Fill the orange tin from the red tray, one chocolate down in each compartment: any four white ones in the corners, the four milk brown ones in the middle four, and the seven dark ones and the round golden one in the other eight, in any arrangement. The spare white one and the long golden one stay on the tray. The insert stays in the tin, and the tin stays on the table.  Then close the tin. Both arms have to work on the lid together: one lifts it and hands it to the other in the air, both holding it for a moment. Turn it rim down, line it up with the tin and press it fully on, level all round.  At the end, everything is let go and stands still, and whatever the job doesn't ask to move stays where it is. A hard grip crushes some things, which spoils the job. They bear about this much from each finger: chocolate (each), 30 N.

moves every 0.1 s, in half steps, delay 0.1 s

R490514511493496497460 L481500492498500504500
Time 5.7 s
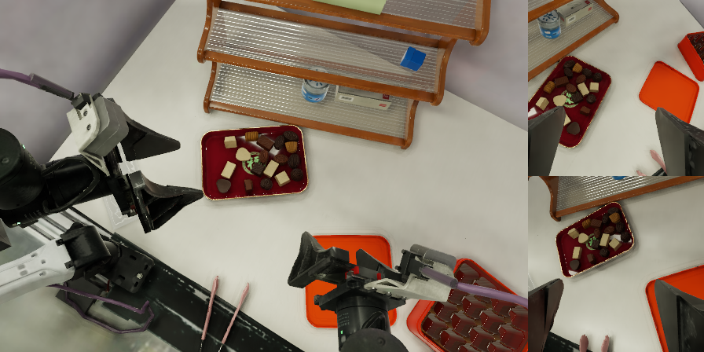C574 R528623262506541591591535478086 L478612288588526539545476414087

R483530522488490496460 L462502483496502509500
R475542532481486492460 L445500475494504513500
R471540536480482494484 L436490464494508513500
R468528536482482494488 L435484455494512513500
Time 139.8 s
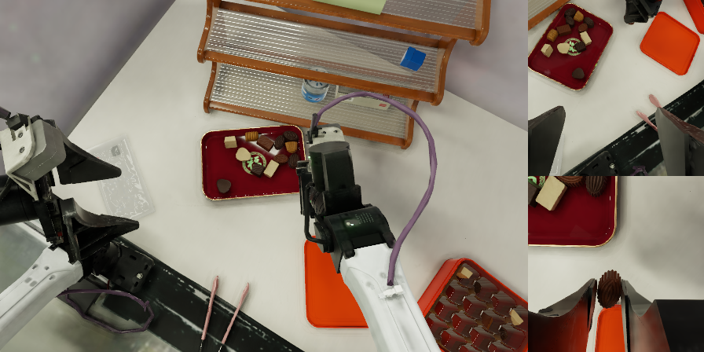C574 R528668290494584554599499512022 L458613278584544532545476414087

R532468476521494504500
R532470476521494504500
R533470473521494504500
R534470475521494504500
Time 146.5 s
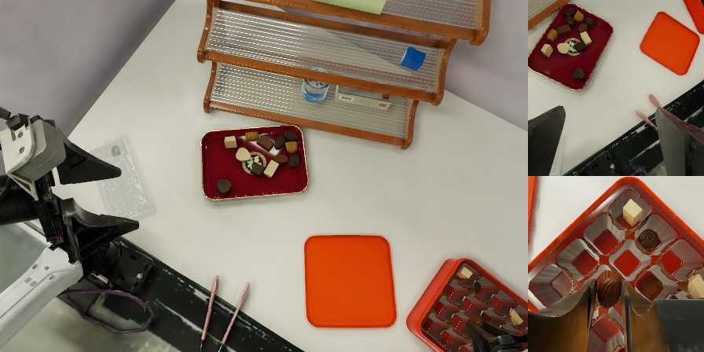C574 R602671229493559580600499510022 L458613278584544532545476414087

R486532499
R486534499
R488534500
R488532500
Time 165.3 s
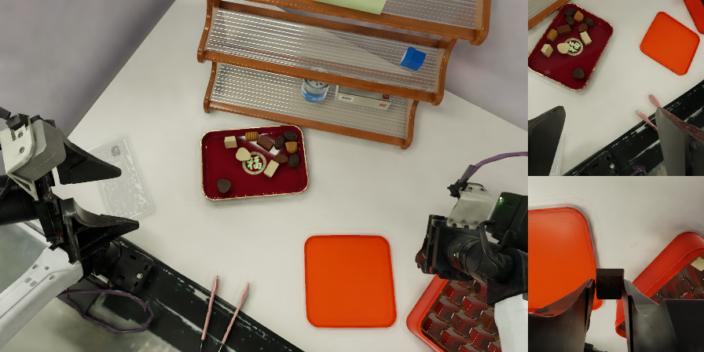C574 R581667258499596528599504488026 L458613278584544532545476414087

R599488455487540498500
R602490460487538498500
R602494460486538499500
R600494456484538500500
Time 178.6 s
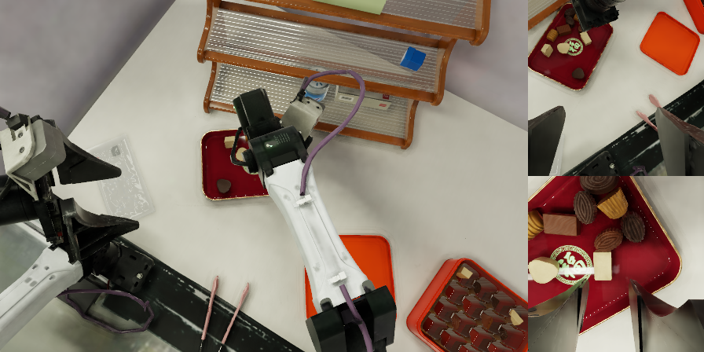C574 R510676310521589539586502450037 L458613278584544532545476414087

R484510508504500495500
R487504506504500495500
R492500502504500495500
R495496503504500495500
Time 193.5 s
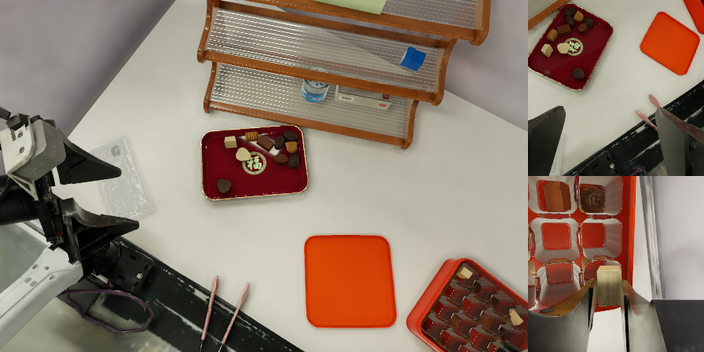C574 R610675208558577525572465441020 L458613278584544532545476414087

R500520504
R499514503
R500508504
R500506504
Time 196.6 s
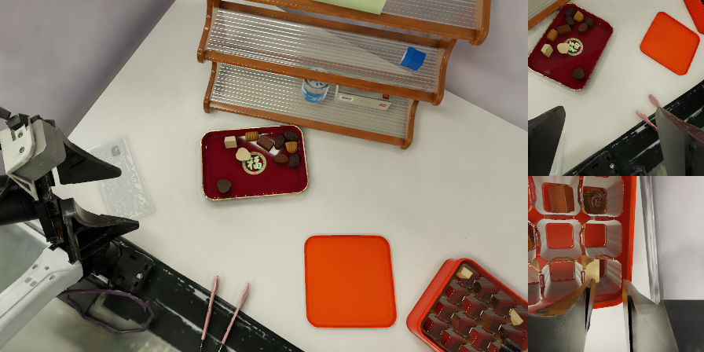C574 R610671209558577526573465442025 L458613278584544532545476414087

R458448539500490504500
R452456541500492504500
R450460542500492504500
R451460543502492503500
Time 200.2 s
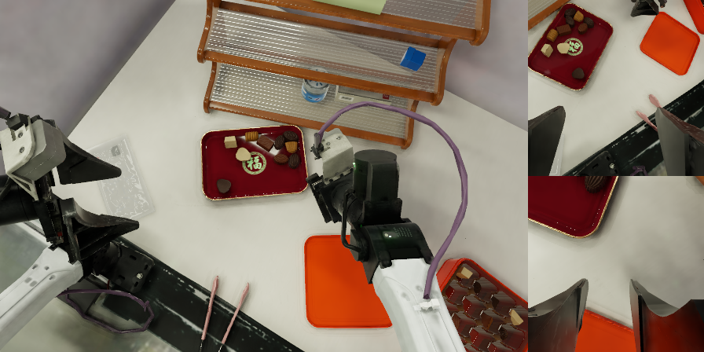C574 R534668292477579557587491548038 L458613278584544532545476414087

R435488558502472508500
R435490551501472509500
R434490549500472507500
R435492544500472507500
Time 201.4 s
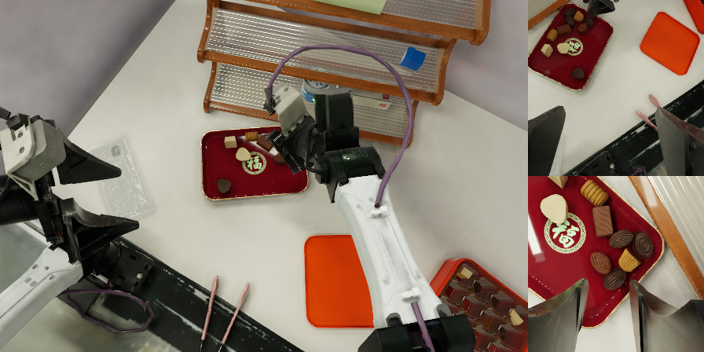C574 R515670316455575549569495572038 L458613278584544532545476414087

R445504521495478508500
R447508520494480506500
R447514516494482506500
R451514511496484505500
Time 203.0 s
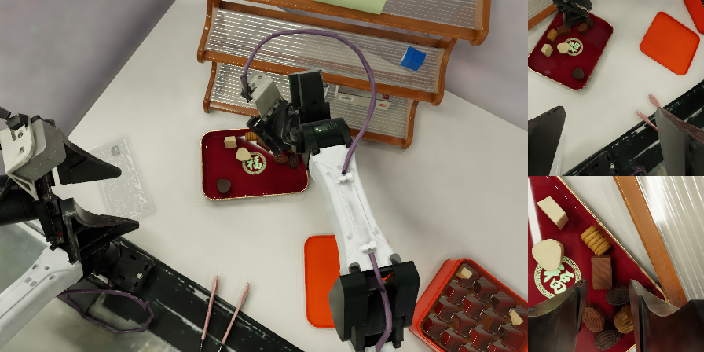C574 R505679326448575542560497580038 L458613278584544532545476414087

R477492493498494504500
R480492494498496504500
R484492496
R492498495
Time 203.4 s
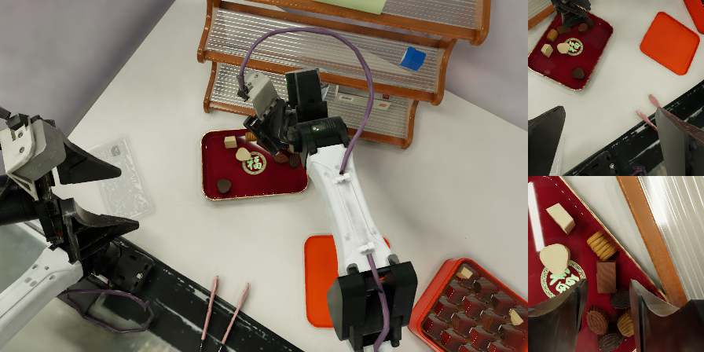C574 R502677326446574541558498581038 L458613278584544532545476414087

hold
R504504500
R505502501
R505502501
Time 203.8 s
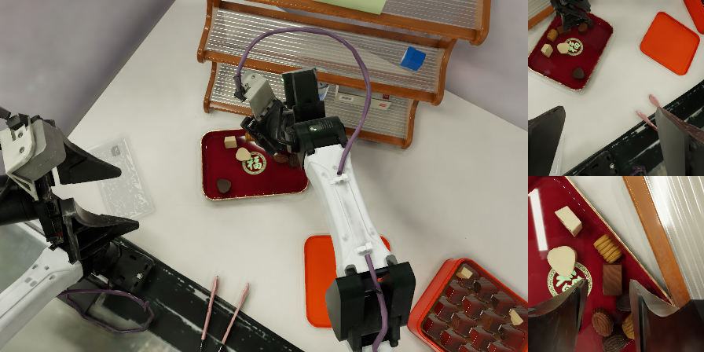C574 R501677325445574539558499582038 L458613278584544532545476414087

R504500502
R504500502
R504500502
R504500502
R504500502
R504500502
R504500502
R504500502
R504506502
R505512501502498499500
R504514502
R504520502
R505526501
R505528501
R506534499
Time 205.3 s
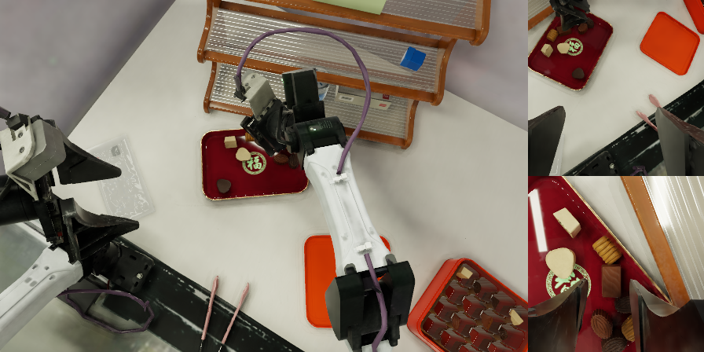C574 R501678326445573540558499582038 L458613278584544532545476414087

R506536499
R506536499
R503534498
R502534496
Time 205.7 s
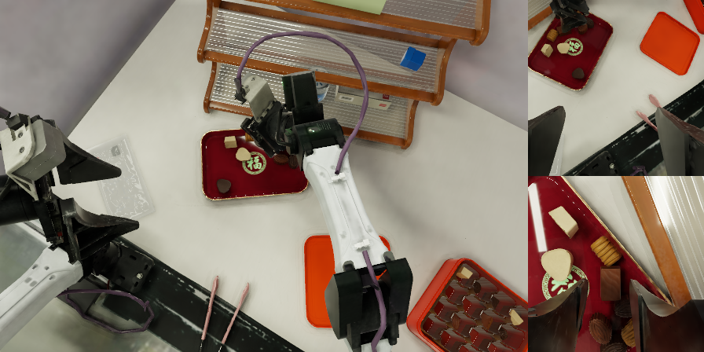C574 R501680326445573540558499582038 L458613278584544532545476414087

R502532496
R500532496
R498532497
R498530497
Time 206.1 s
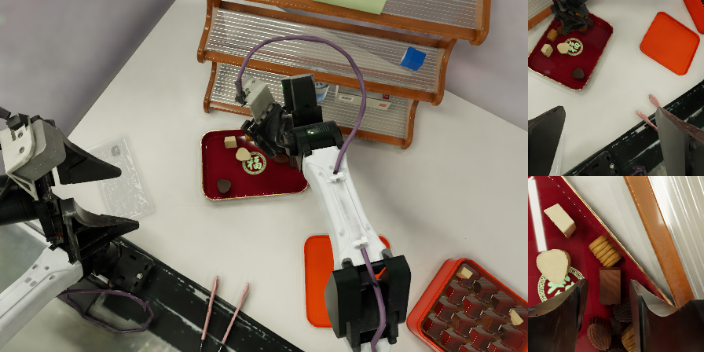C574 R501683326445573540558499582038 L458613278584544532545476414087

R500532496
R501530497
R500528496
R501524495
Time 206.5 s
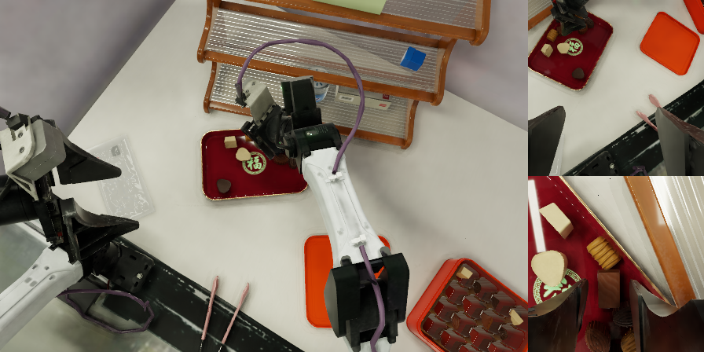C574 R501685326445573540558498582038 L458613278584544532545476414087

R502522492
R503520493
R503520493
R501516495
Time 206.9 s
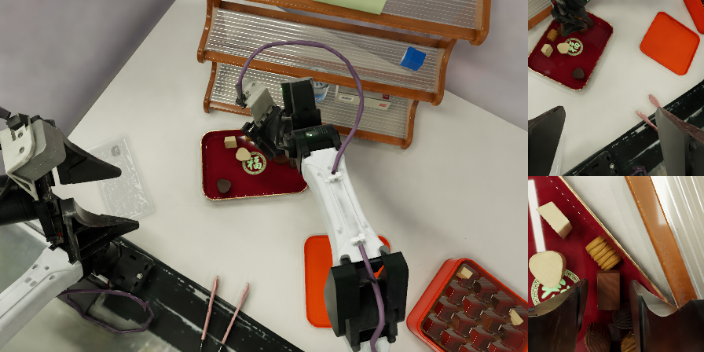C574 R501686326445573540558498582038 L458613278584544532545476414087

R501514495
R500510496
R502504499
hold
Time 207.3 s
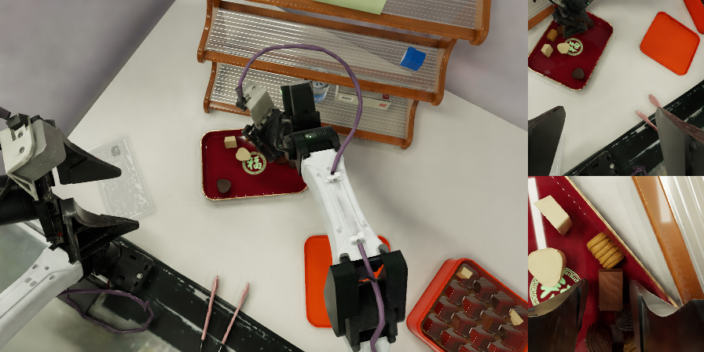C574 R501688325445574539558499582038 L458613278584544532545476414087

hold
hold
R498498501500498500478
R500498500500498500478
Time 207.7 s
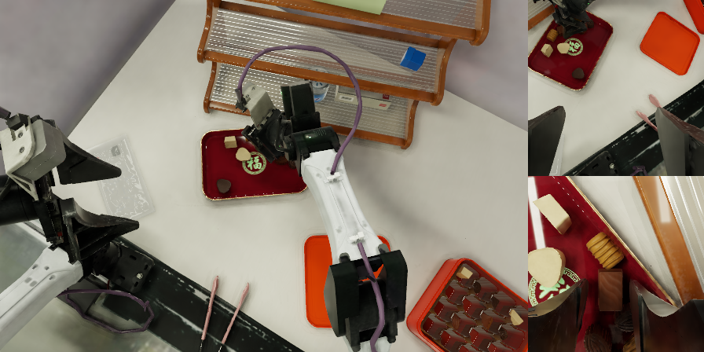C574 R501688326445574539557499582035 L458613278584544532545476414087

R500498500500498500484
R498496501498500501494
R497498499498500501494
R497498499498500501494
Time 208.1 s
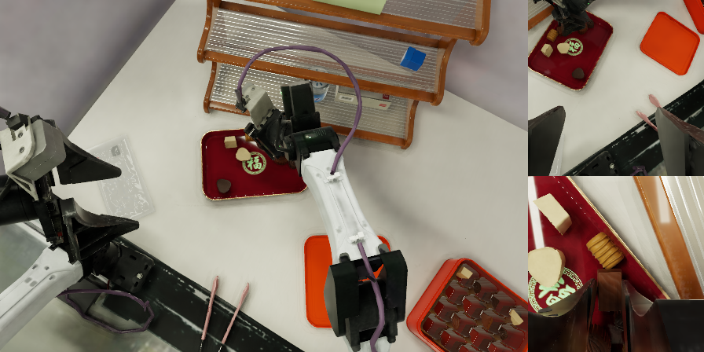C574 R501688326445574539557498582022 L458613278584544532545476414087

R500496500498500501504
hold
hold
hold
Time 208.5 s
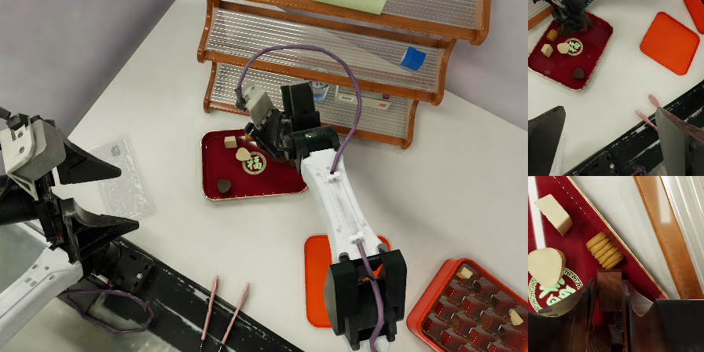C574 R501688326445574539556499583022 L458613278584544532545476414087

hold
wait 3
R498488501
R498476501
R499466503
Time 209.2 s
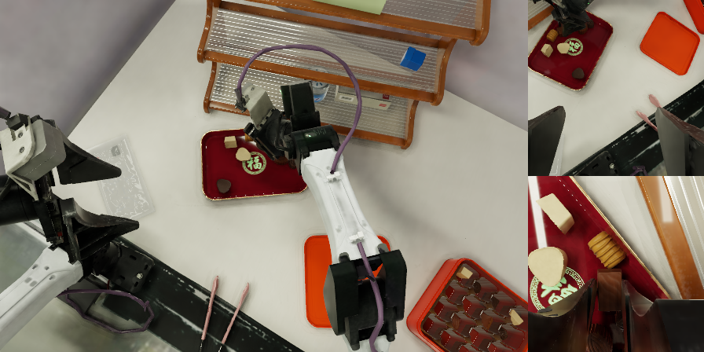C574 R501688325445574538556500583022 L458613278584544532545476414087

R501458502
R507444496
R509434488
R515416479502502499500
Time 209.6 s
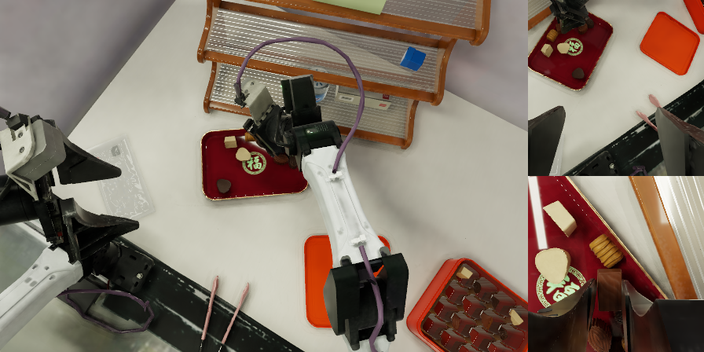C574 R501684325445574538556500583022 L458613278584544532545476414087

R519394477
R524386474508506502500
R530384473511508503500
R533402466511510503500
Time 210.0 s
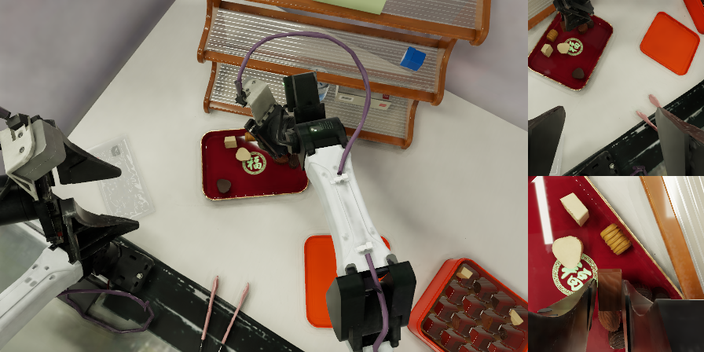C574 R502677322445576536557502582022 L458613278584544532545476414087

R535426465508510502500
R535446465505512501500
R535452469507512500500
R537454468510514501500
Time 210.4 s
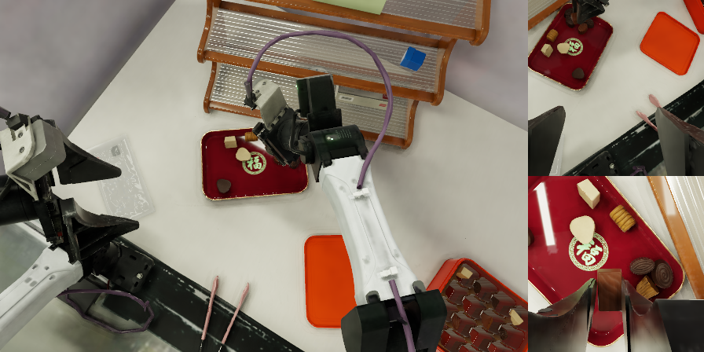C574 R506670316446576537559502581022 L458613278584544532545476414087

R538450470512516500500
R541448471514520501500
R542450477516522500500
R546458475516524500500
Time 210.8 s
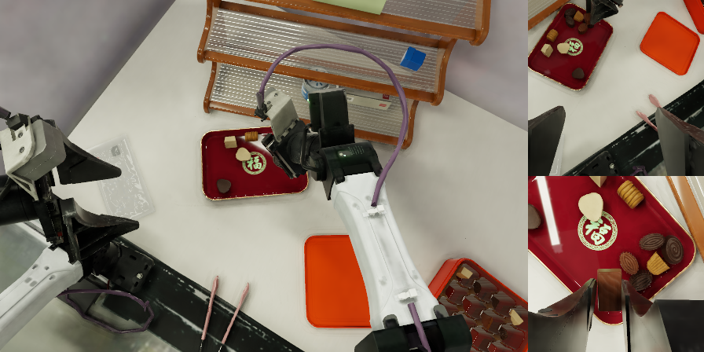C574 R511669309447576539563504578022 L458613278584544532545476414087

R547464474515524498500
R549470473513526499500
R550470470513528499500
R551470469515528498500
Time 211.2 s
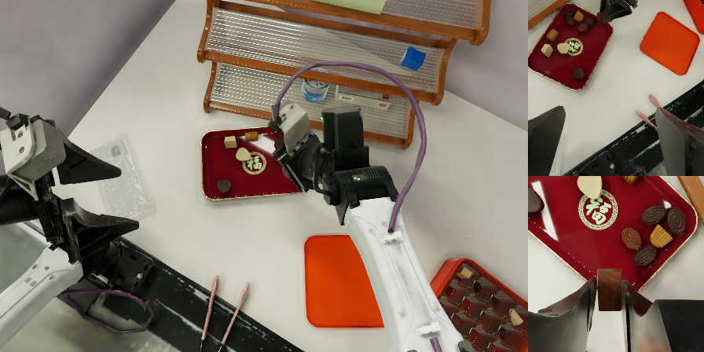C574 R516668302451575544569504572022 L458613278584544532545476414087

R552470466515528498500
R555470467515530498500
R555472467514530496500
R556476464512530497500
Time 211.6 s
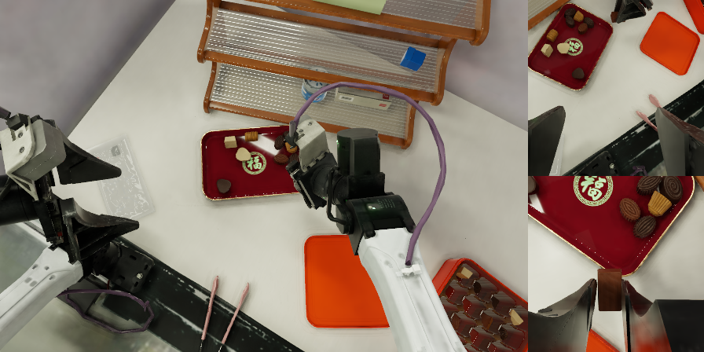C574 R522667294456575550577503563022 L458613278584544532545476414087

R556480461512530497500
R557482459512530497500
R559484458512532497500
R560482459512532497500
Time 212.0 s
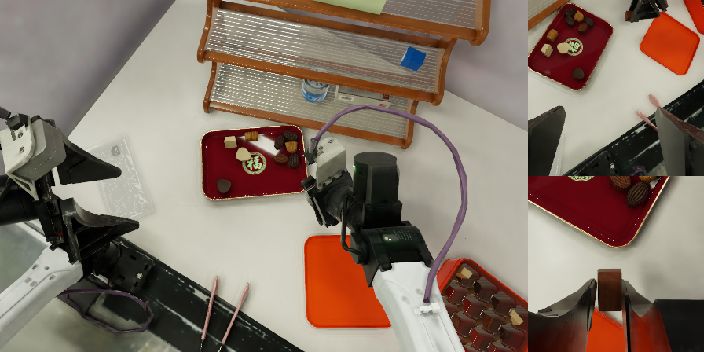C574 R528667288461574554583503556022 L458613278584544532545476414087

R560484459512532497500
R561486458511532496500
R562490456511532496500
R561490454511532496500
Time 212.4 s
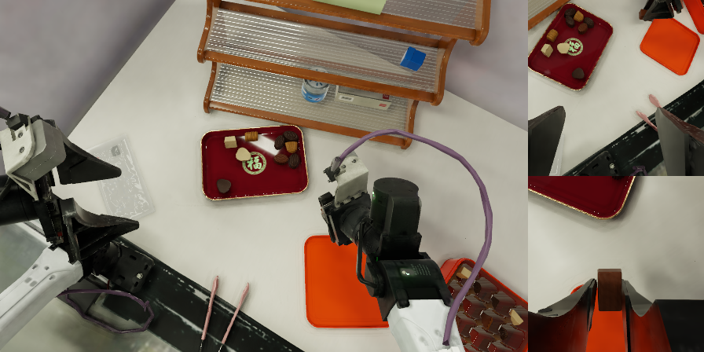C574 R535666280468573560589502545022 L458613278584544532545476414087

R563492453510534497500
R565492454510534497500
R567494453510534497500
R569496452509534495500
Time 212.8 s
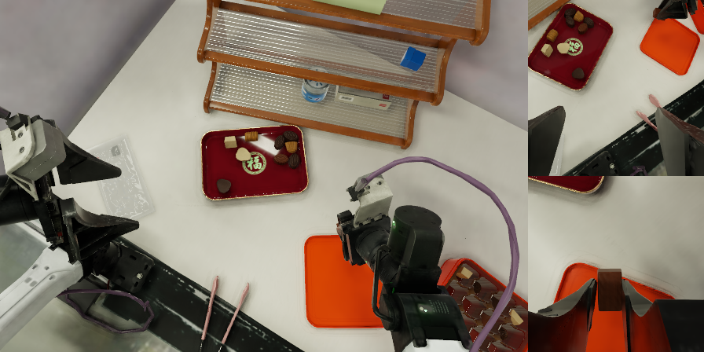C574 R543665272476572565595502532022 L458613278584544532545476414087

R568498450509534495500
R570498449509536495500
R572504445506536494500
R576506440504538495500
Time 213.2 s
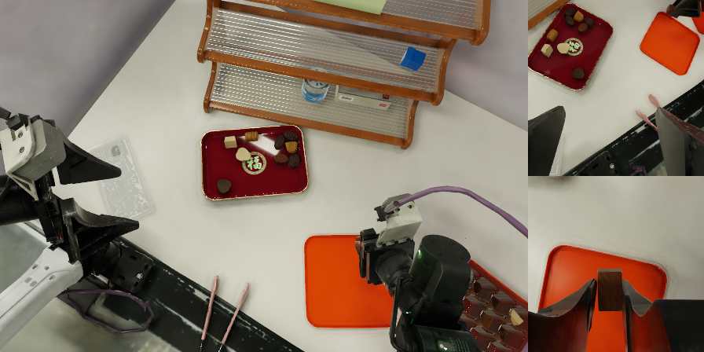C574 R551664265485570569598501521022 L458613278584544532545476414087

R578508436502540496500
R583512432500540496500
R583514429500540496500
R583514429500540496500
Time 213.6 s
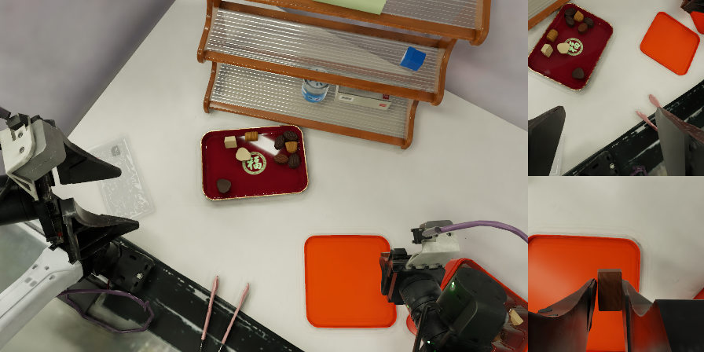C574 R562663258497568573600501503022 L458613278584544532545476414087

R580518428498540497500
R579516429498540497500
R578518432498538497500
R578520432498538497500
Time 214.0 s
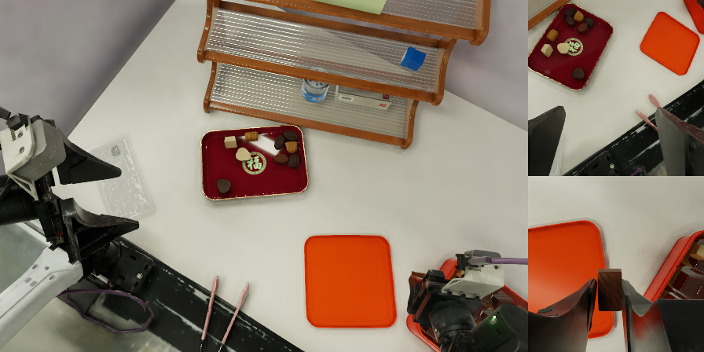C574 R575662249513567573598500482022 L458613278584544532545476414087

R576520433498536497500
R573518435498532497500
R572516438498532497500
R571514439498530497500
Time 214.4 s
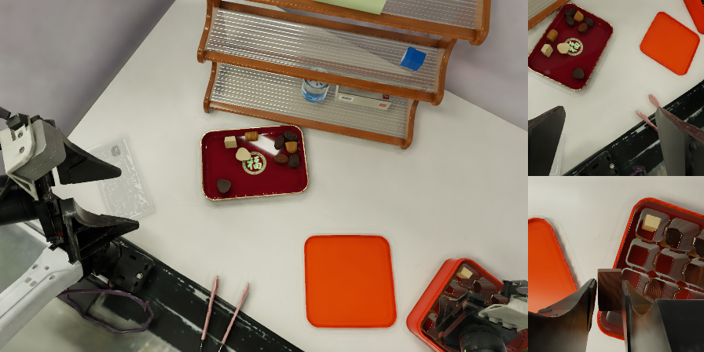C574 R589663239528567568592500462022 L458613278584544532545476414087

R567514441501530497500
R545514459499520498500
R542514465499516498500
R537514473500514496500
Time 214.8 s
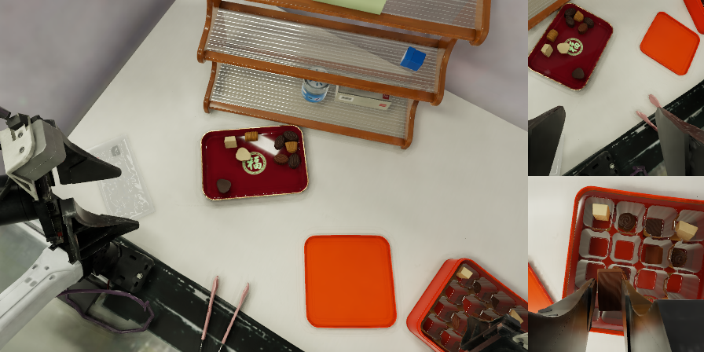C574 R599663231539568563585501447022 L458613278584544532545476414087

R544510471501516495500
R541504475502516492500
R534506482502510492500
R528510485500506493500
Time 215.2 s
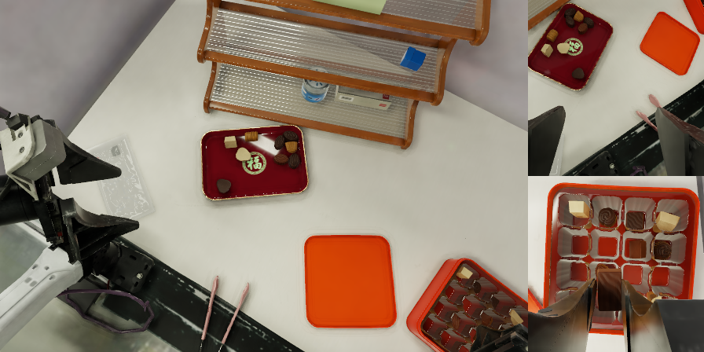C574 R604664227543568559580502440022 L458613278584544532545476414087

R527512486500504493500
R525514487500504493500
R522512489500502493500
R519514489500502493500
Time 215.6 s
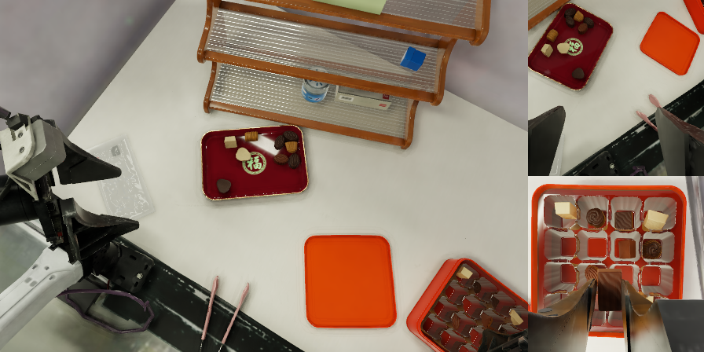C574 R607665225544568558579502438022 L458613278584544532545476414087

R518516487500502493500
R514516489500502493500
R509514492500502493500
R504514495499500494500
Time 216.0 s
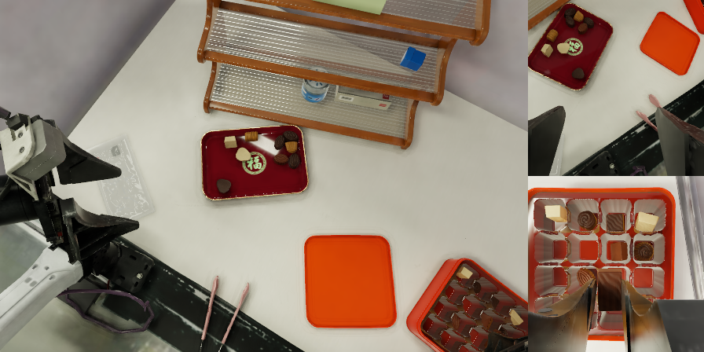C574 R609666224546567558578501437022 L458613278584544532545476414087

R502514496
R502514496
R502514496
R502512496
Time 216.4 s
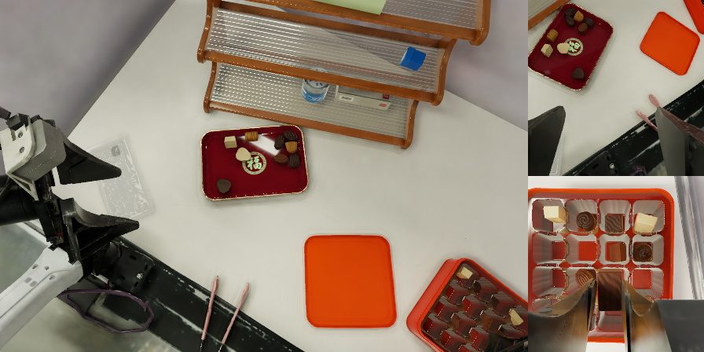C574 R609666224546567558578501437022 L458613278584544532545476414087

R502504496
R505498497
R503498498
hold
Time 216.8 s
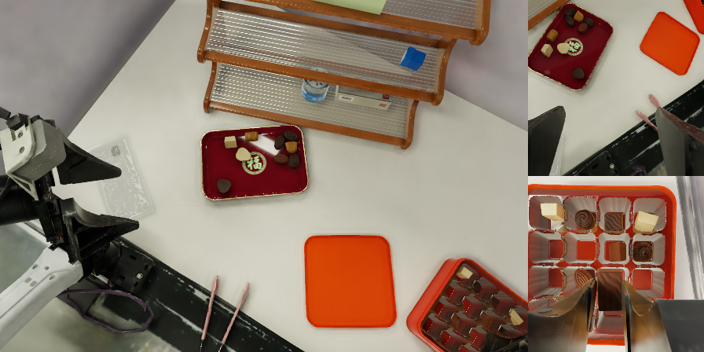C574 R609668224547567558578500438022 L458613278584544532545476414087

hold
hold
hold
hold
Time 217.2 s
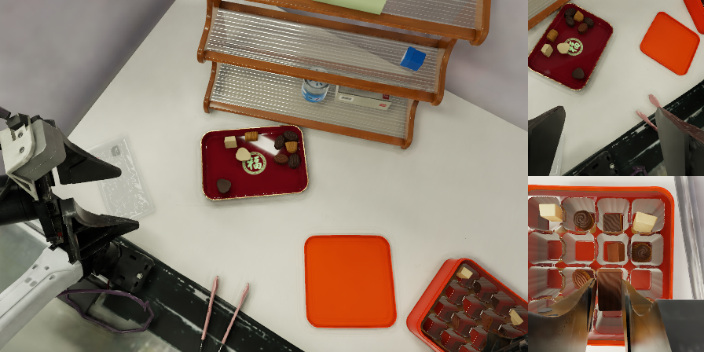C574 R609668224547566558578499437022 L458613278584544532545476414087

hold
hold
hold
hold
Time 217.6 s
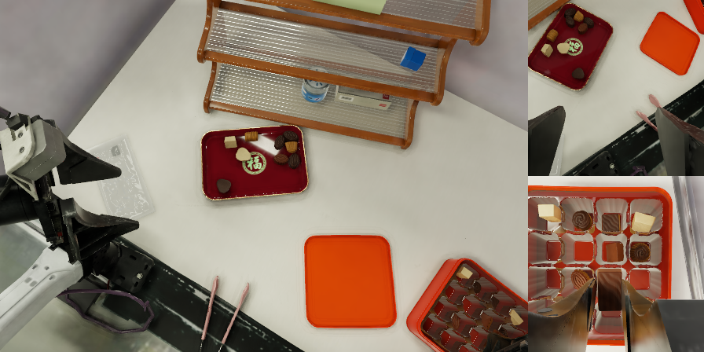C574 R610667223548566558578499437022 L458613278584544532545476414087

hold
R499506498
R501512497
R502514496
R503516498
R507514500
R507514503
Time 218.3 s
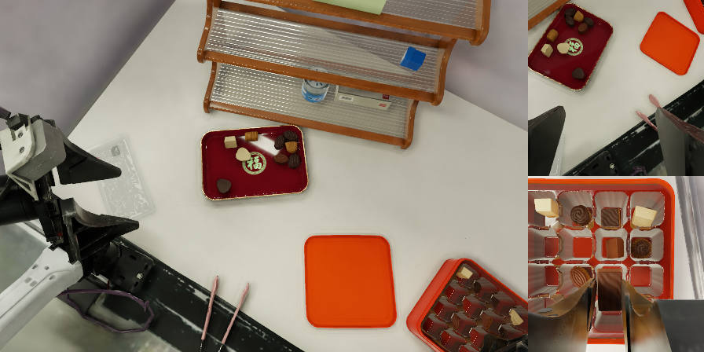C574 R609669222547567557577499437022 L458613278584544532545476414087

R507516503
R507516503
R507514503
R509516504
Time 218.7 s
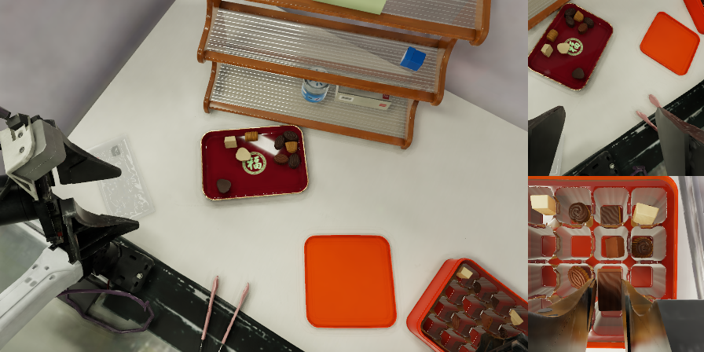C574 R609672222547567557577499437022 L458613278584544532545476414087

R509516504
R508516505
R507516503
R507516503
